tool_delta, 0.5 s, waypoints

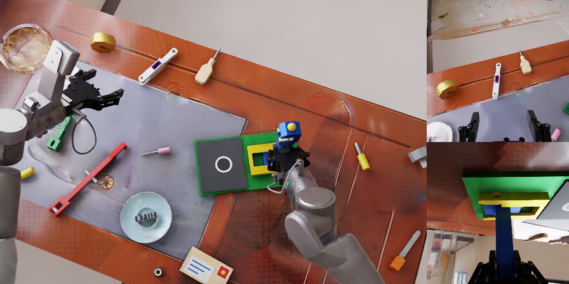R 153 992 306, -8 71 70, -99 0 -11, 24. L -230 913 427, 50 58 64, 80 -3 -60, 70. Camera 1093, 0 95 31, 100 0 0

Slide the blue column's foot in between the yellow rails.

R500502500500500500486
